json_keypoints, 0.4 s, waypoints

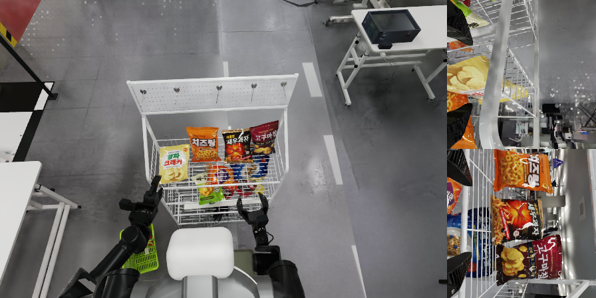R 447 -202 61, 99 15 -8, 14 -99 -6, 94. L 516 244 64, 86 -19 -47, 46 -9 88, 85. Camera 38 -48 1269, 48 -2 -88, -4 -100 1
{"right": {"points": [329.1, -219.7, 71.3, 439.4, -145.9, 64.6, 455.4, -258.7, 58.2]}, "left": {"points": [412.7, 267.0, 120.5, 540.4, 239.6, 110.4, 492.0, 249.3, 17.7]}}

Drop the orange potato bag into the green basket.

{"left": {"points": [383.0, 277.0, 162.7, 513.0, 250.4, 156.2, 460.3, 260.8, 55.9]}}
